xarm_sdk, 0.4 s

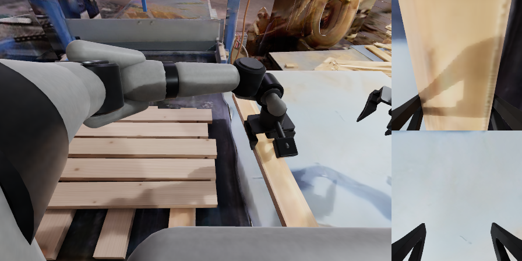R 450 -432 138, 15 7 -99, 57 81 15, 70. L 424 -135 84, 0 -8 -100, -10 99 -7, 67. Base. Camera 64 60 505, 70 0 -71, 0 -100 0
right.set_servo_cartesian([450.2, -431.6, 138.4, 171.5, 4.5, 143.9])
right.set_gripper_position(662)
left.set_servo_cartesian([423.6, -135.3, 83.7, -175.7, -0.6, -174.4])
left.set_gripper_position(635)
base.move(0.0, 0.0, 0.0)

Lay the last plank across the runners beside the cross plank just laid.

right.set_servo_cartesian([450.2, -431.5, 138.4, 171.4, 4.4, 143.9])
right.set_gripper_position(665)
left.set_servo_cartesian([402.5, -94.4, 82.7, -175.9, -1.0, -168.3])
left.set_gripper_position(250)
